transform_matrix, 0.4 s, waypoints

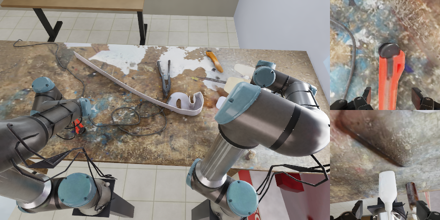R 323 -376 108, -64 18 -75, -27 -96 0, 88. L 363 487 31, -1 -1 -100, -73 69 0, 70. Camera -108 -26 993, 50 2 -86, 5 -100 0
right matrix: 0.723 -0.265 -0.637 0.323 -0.198 -0.964 0.177 -0.376 -0.661 -0.002 -0.750 0.108; gripper: 0.088
left matrix: -0.687 -0.727 -0.010 0.363 -0.727 0.687 -0.011 0.487 0.014 0.000 -1.000 0.031; gripper: 0.070

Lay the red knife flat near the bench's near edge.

right matrix: 0.724 -0.266 -0.637 0.324 -0.198 -0.964 0.177 -0.376 -0.661 -0.002 -0.750 0.108
left matrix: -0.687 -0.726 -0.010 0.364 -0.726 0.688 -0.011 0.486 0.015 0.000 -1.000 0.016; gripper: 0.030
